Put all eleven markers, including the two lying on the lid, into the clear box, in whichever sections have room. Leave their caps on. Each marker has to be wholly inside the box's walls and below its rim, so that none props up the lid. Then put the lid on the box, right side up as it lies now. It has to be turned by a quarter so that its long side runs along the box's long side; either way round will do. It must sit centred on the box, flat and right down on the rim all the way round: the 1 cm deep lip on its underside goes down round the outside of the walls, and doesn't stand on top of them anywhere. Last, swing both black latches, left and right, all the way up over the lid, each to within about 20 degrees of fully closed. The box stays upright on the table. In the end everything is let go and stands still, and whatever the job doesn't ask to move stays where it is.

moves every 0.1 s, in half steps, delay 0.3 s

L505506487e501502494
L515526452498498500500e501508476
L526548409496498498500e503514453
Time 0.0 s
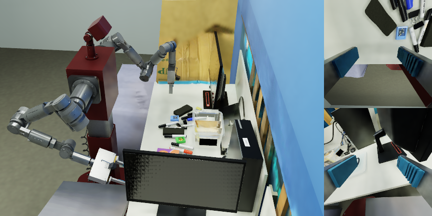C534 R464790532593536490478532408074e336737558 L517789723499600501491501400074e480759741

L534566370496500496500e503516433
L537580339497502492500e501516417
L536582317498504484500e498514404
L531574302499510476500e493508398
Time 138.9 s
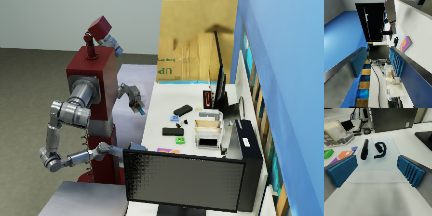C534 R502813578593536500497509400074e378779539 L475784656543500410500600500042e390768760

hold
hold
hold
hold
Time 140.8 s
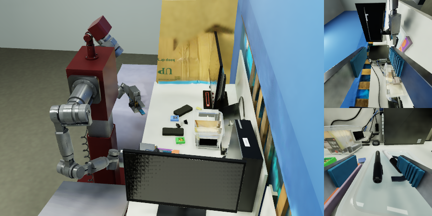C534 R514815589597521507506506400052e403783533 L475784656543500410500600500042e390768760

hold
hold
hold
hold
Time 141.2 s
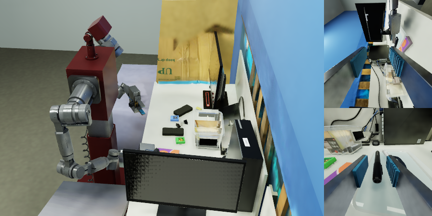C534 R514815589597521507506506400033e403783533 L475784656543500410500600500042e390768760

R500508500
R500516500500498500500
R500518500
R498516500
R500510500500498500500
R500510500
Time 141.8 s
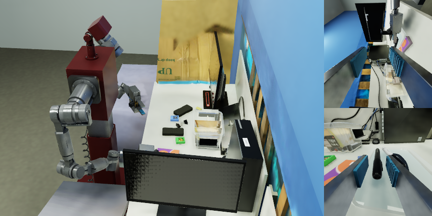C534 R514818589597522508507506400032e403783533 L475784656543500410500600500042e390768760

R500510500
R500510500
R500510500
R500510500
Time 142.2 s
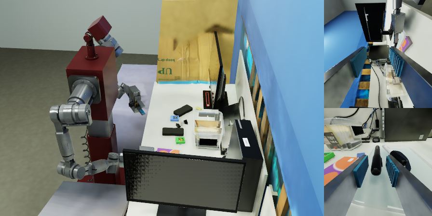C534 R514821589597522509508506400032e404783532 L475784656543500410500600500042e390768760

R500506500
R500502500500500500468
R500500500500500500468
R500500502500500500477
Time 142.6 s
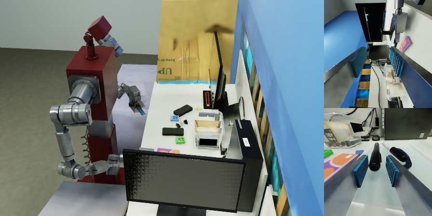C534 R514823588597522509508506400032e405783533 L475784656543500410500600500042e390768760

R500500502500500500477
R500500500500500500477
R500488500
R500476500
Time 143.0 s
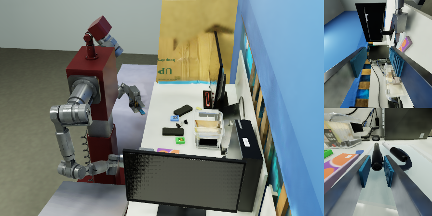C534 R514823588597522509508506400023e405783533 L475784656543500410500600500042e390768760

R500476500
R500488498
hold
hold
hold
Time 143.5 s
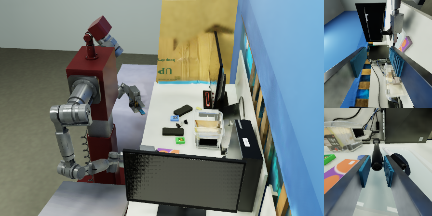C534 R514818589597521509508506400023e404783532 L475784656543500410500600500042e390768760

hold
R511496507502502500490e513502507
R541482524506506497490e545504525
R577462544511508495490e582502547
R601440561513510495490e610492565
R610422571511512495490e623478575
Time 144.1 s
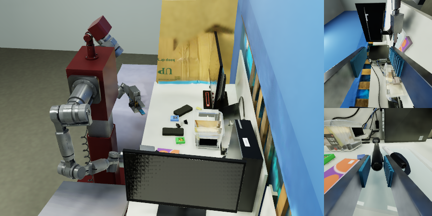C534 R517818590597521507506507400023e410783535 L475784656543500410500600500042e390768760

R605408573507512493490e621464579
R588406565503510494490e607454573
R564416553501508494490e581456558
R536444532502504496490e548470535
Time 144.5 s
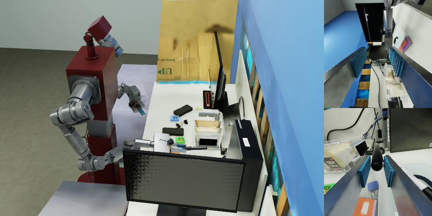C534 R539803604599517500498515401023e430780548 L475784656543500410500600500042e390768760

R513478513e517488512
R502496502
hold
hold
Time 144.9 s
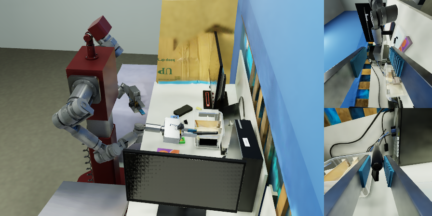C534 R548790611599513497495516401023e443773557 L475784656543500410500600500042e390768760

hold
R513504531500492502490e517488510
R542514588501476508490e549462525
R561512614501466512490e570440535
R551500583501474508490e555448526
R526494533500490504490e524474514
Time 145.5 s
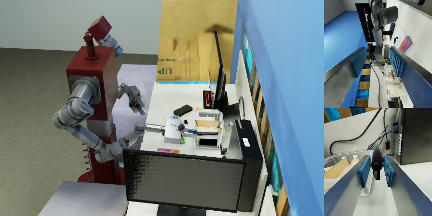C534 R552794619598517505502516401023e447770559 L475784656543500410500600500042e390768760

R507496505
hold
hold
hold
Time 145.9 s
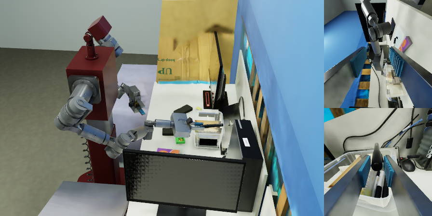C534 R559793629597521516512517402023e455763562 L475784656543500410500600500042e390768760

hold
R496506504499500508490
R493510509498502518490
R494514505497502526490
R496518502497500530490
R500518502499500530490
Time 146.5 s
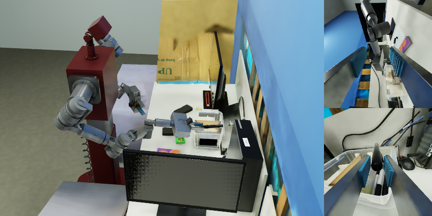C534 R558795630595528515511516402023e455762563 L475784656543500410500600500042e390768760

R498518502497500530490e529464509
R498516502497500532490e532458513
R500516502497502532490
R498516504497502530490
